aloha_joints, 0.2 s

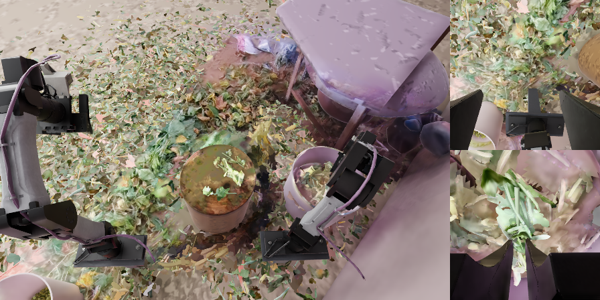R joints -40 102 56 -32 0 -4, 233 -508 285, 17 -13 -98, -59 -80 1, 13. L joints 12 85 111 -87 5 9, 274 360 602, 50 2 -87, 2 -100 -1, 87. Camera -162 -48 1218, 50 -3 -86, -3 -100 2
[0.213, 1.480, 1.935, -1.515, 0.084, 0.165, 1.00, -0.699, 1.777, 0.980, -0.556, -0.007, -0.065, 0.15]

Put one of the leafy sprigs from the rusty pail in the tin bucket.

[0.213, 1.480, 1.935, -1.515, 0.084, 0.165, 1.00, -0.699, 1.865, 0.940, -0.482, -0.006, -0.063, 0.11]
